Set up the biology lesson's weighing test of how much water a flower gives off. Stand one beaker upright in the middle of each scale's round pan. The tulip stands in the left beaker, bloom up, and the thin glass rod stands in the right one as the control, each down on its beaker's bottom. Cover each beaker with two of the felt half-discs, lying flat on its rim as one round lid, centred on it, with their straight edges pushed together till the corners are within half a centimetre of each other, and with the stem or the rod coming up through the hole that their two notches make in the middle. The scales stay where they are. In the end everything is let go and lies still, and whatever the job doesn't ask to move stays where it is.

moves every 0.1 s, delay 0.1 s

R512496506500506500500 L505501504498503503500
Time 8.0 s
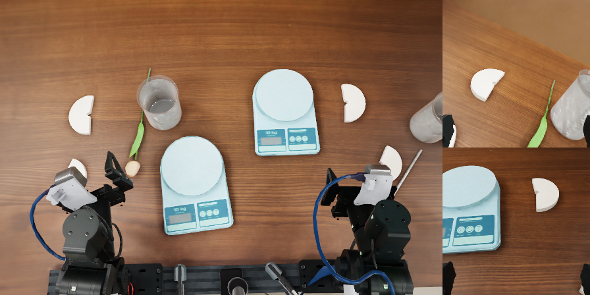C573 R575693301503546589600499498093 L438689296478521595589465528093

R524492512501511500500 L510502509497507507500
R543491518501519499500 L519505516494513512500
R555489521502524499500 L528508521493518517500
R560493521502524499500 L533511523492521518500
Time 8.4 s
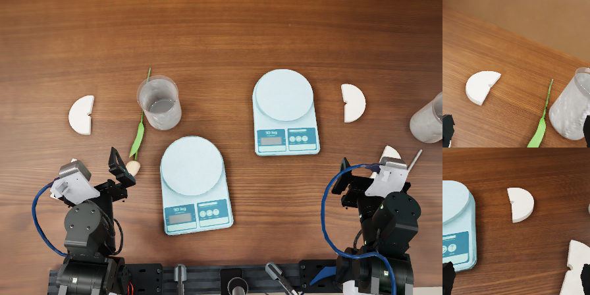C573 R588690307521542588597498478093 L441689300484522596594473522093

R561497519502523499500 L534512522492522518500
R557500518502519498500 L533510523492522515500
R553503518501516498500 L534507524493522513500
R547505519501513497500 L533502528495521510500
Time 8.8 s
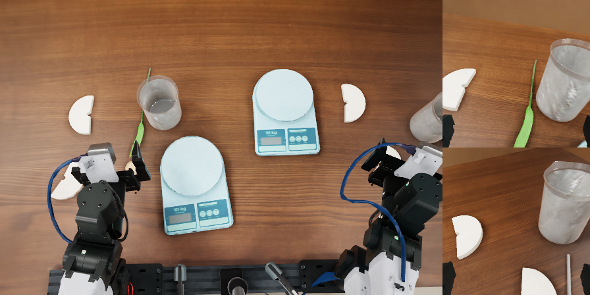C573 R608690313541539582590498456093 L449696307499533594599488505093

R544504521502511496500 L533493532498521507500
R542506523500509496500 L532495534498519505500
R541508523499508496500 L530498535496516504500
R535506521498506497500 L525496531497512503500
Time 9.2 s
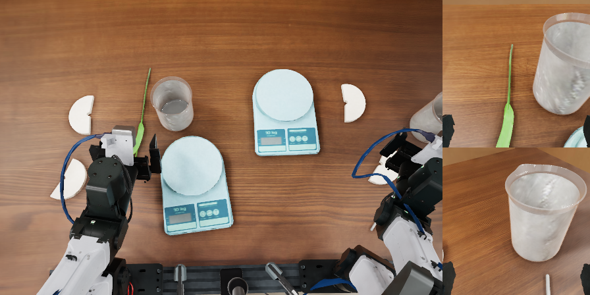C573 R622694320550538578585497447093 L456700316513543589599493489093

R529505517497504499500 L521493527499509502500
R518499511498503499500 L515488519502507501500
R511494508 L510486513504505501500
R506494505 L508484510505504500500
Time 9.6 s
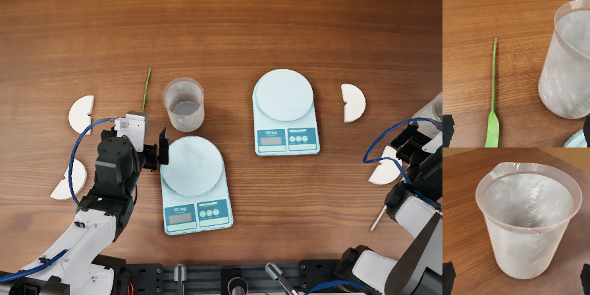C573 R628697323552541575583496445093 L460702320517548586599494484093

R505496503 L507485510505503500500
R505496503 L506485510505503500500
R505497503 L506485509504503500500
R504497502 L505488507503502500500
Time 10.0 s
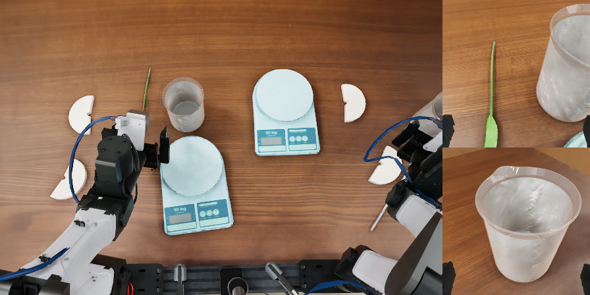C573 R628696324553540575583495444093 L460700321518546587598494482093

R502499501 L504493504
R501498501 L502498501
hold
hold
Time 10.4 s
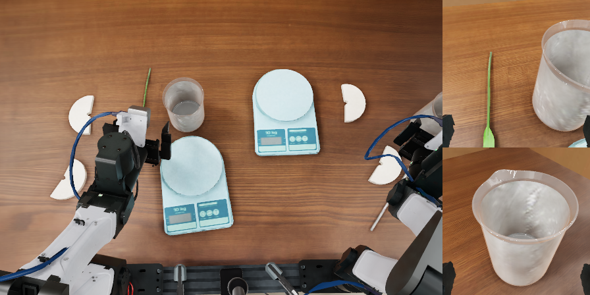C573 R629696324554540574582494444093 L461698323519544588598495481093

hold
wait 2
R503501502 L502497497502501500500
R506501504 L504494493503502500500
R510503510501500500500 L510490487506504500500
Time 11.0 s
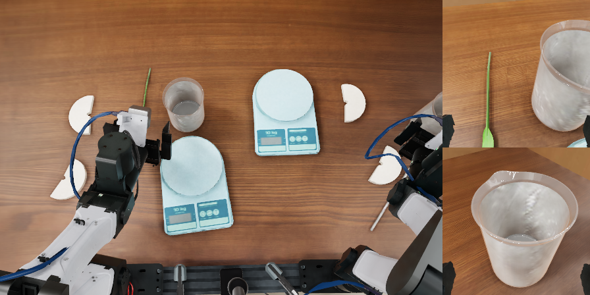C573 R630696325554541574582494443093 L462698323520543588598495480093

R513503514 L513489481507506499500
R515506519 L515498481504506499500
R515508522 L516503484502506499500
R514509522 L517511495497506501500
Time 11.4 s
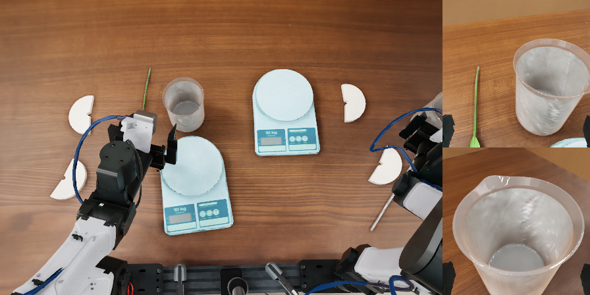C573 R635698330555540574582494443093 L468693320528536589596495472093

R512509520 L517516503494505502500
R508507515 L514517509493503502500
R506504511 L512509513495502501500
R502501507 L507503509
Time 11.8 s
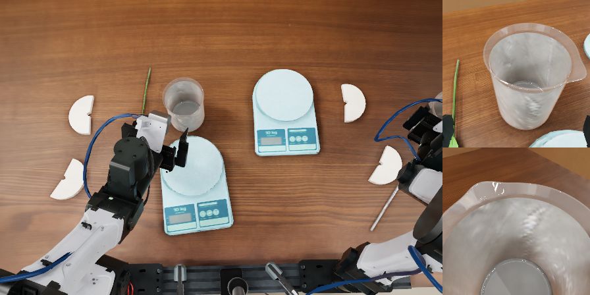C573 R639701336555540573582494443093 L473697321531543584594495467093

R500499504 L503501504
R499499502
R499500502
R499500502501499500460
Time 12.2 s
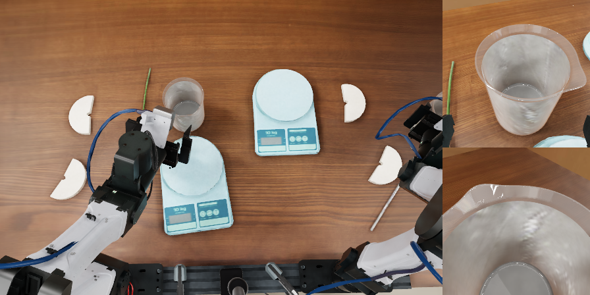C573 R639701336555540573582494443093 L474698322532544584594495467093

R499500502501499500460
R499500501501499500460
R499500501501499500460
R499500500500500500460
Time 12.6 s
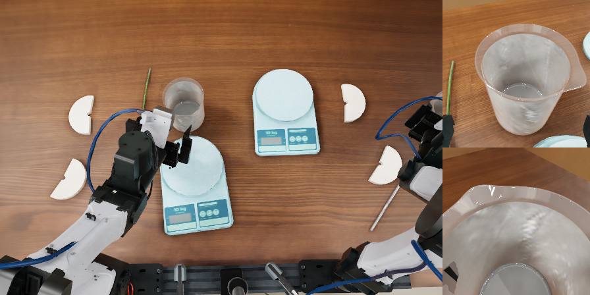C573 R639701337555539574582494443088 L474698322532544584594495467093

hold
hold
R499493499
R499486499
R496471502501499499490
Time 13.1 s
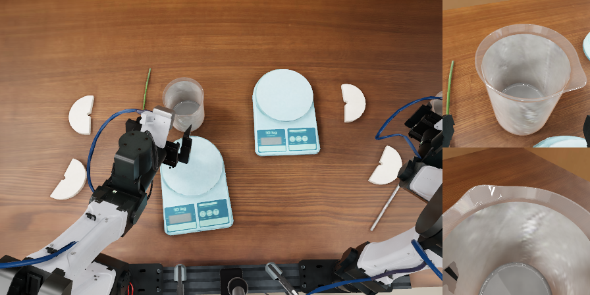C573 R639701336554541573582494443088 L474698322532544584594495467093

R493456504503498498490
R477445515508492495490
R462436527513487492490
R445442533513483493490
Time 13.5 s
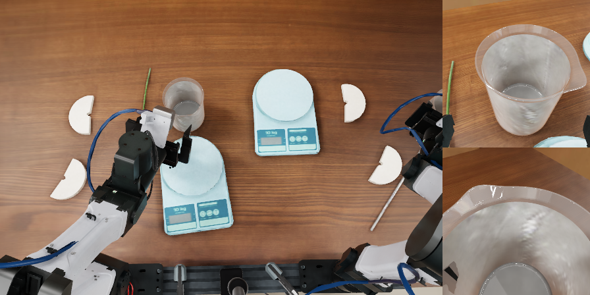C573 R633693338550540577585494447088 L474698322532544584594495467093

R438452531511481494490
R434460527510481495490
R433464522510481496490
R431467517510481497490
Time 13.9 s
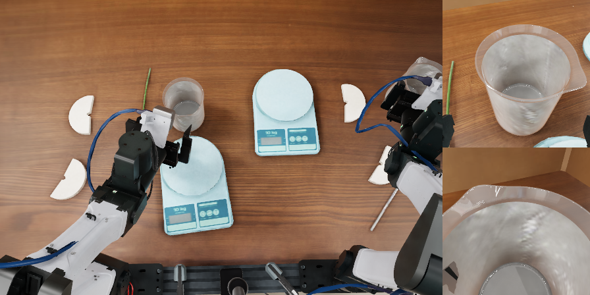C573 R611683349533532589594494467088 L474698322532544584594495467093

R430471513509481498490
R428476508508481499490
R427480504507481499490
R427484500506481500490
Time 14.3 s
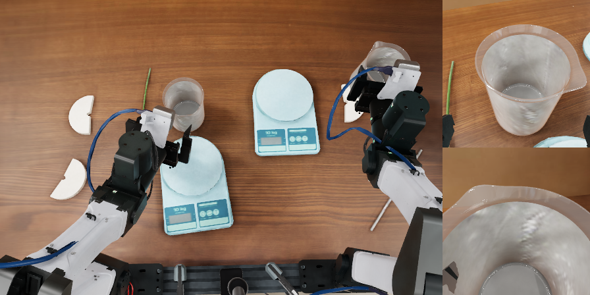C573 R586678354513527595599494488088 L474698322532544584594495467093

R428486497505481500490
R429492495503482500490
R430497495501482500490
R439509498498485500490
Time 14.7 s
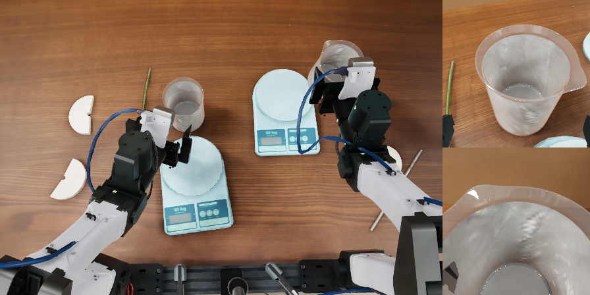C573 R560678354491526596599494511088 L474698322532544584594495467093

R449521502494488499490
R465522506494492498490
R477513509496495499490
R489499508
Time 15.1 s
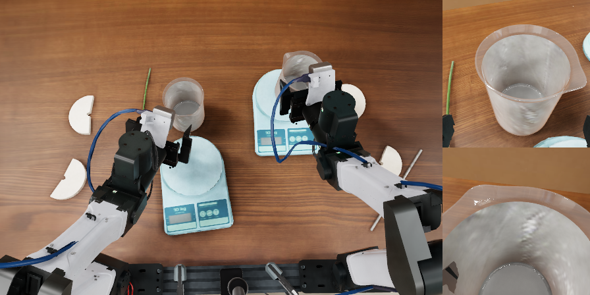C573 R547689354480536591597495523088 L474698322532544584594495467093

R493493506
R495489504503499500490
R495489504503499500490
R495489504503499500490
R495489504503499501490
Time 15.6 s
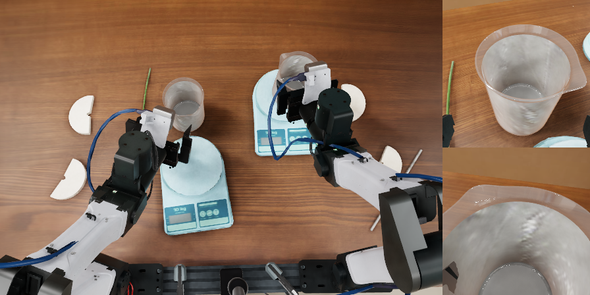C573 R546689355480537591597494524088 L474698322532544584594495467093

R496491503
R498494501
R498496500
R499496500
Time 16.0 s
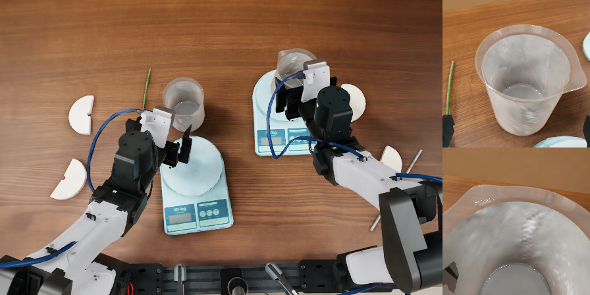C573 R545688356479536591597494524088 L474698322532544584594495467093

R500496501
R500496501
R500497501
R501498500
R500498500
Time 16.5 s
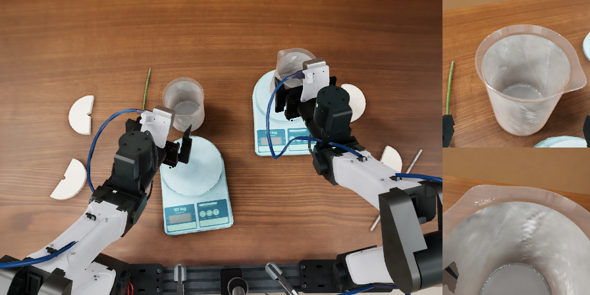C573 R545687356479535591597494525088 L474698322532544584594495467093

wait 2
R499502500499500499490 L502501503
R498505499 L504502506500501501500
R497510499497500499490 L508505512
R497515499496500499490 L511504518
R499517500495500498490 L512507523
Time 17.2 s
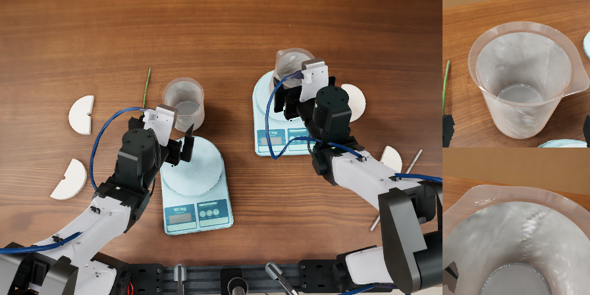C573 R544688356478535591597494525088 L476700325533544583594495466093

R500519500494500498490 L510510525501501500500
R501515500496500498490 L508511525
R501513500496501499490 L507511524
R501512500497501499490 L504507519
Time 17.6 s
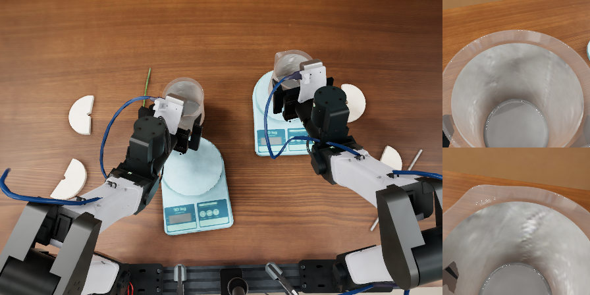C573 R544690356478537590596494526088 L480704333533544583594495465093

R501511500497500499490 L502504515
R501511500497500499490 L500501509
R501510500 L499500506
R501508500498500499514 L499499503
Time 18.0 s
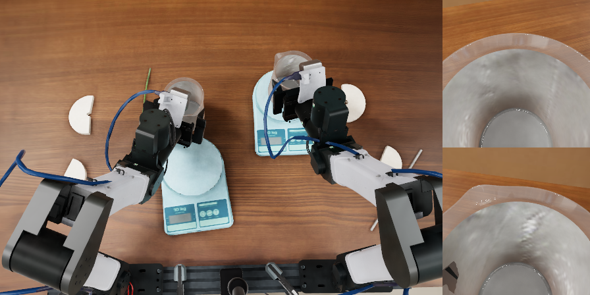C573 R544691356478539590596494526088 L481705336533544583594495465093

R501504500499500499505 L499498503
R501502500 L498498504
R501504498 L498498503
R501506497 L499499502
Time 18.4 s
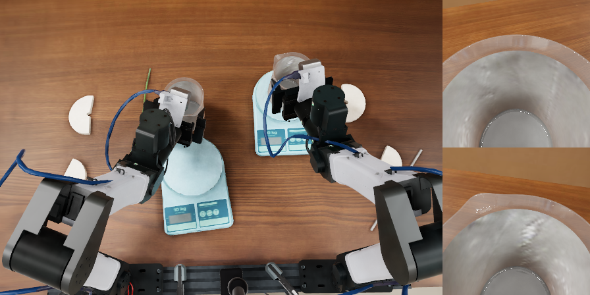C573 R544691356478538590596494526091 L481705336533544584594495465093

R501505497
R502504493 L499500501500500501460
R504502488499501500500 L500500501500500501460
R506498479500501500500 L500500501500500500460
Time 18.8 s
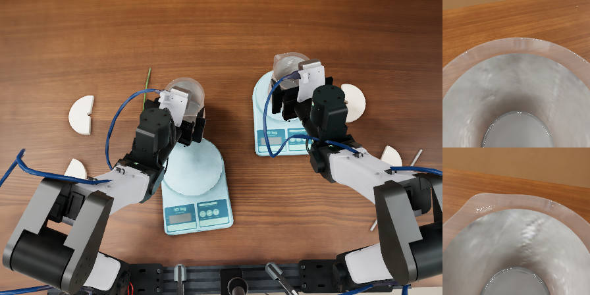C573 R544692356478539590596494526091 L481705337533544584594495465089

R508492471502501501500 L500500500499500500460
R510485465505501502500 L499493500499500500460
R511485461505501502500 L499486500
R516485461505501500500 L498473497501500499490
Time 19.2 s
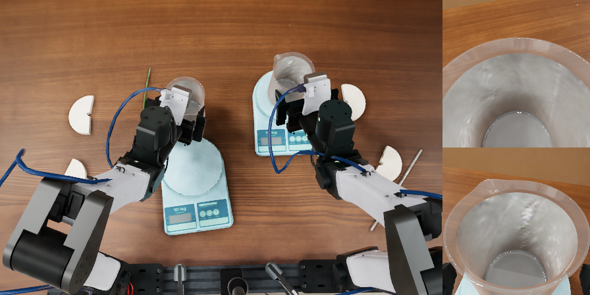C573 R546688346478535591596494526091 L481705337533546582594496465089

R519485462504501497500 L497460495503500499490
R532491472499505493500 L496447488508500497490
R544494483495508491500 L496437484513500495490
R555500496490512492493 L497441475515501495490
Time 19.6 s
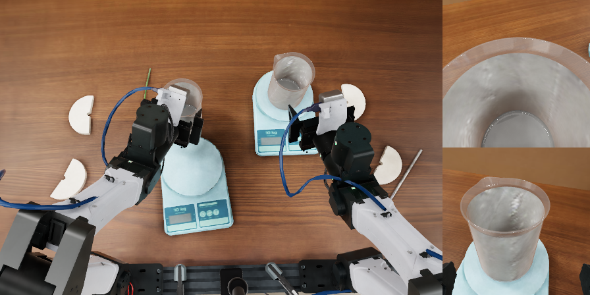C573 R556685336485538591597489520091 L480694333533545583594496465089

R558500507488513493493 L495457464512502496490
R557497515486514496493 L496477456508503497490
R556502518483514499500 L498484454508504497490
R551512517478512501500 L499488455509504496490
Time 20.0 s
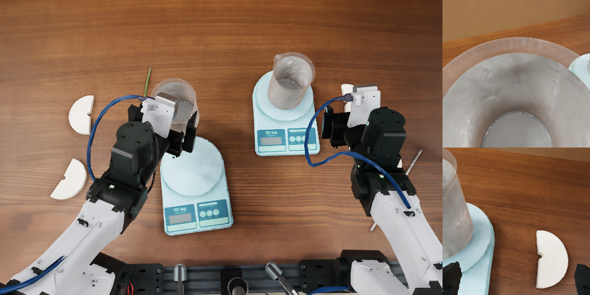C573 R578688339505556582599486504082 L478683322537534586592496462089

R547515517477511503500 L499493456509504496490
R535518516476507504500 L500502458507505496490
R527519515476504504500 L500509460505505497490
R512522515480500504500 L505519470499506500490
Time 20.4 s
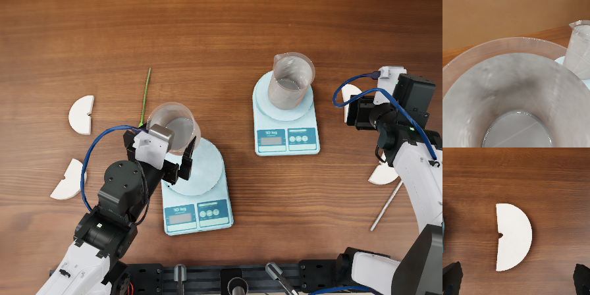C573 R592698343511580559599489497082 L479681308544524586589496455089

R503524515484498504500 L510526479494507502490
R497521511489497503500 L512530490491506504490
R495518509493497502500 L513531494490505505490
R496509505497498502500 L509521495493503503490
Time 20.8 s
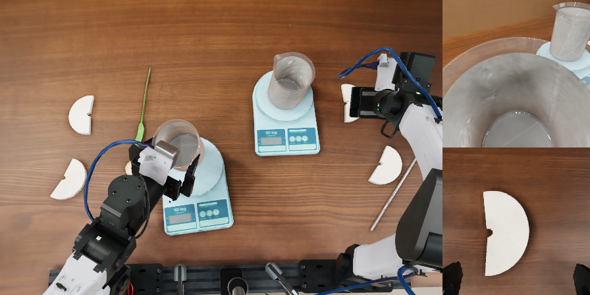C573 R594706347508588546600491499082 L482689304548534581587496450089

R495503502 L506509496497502501490
R495500501 L502498498
R495500501 L502498498
R495500501 L501498498
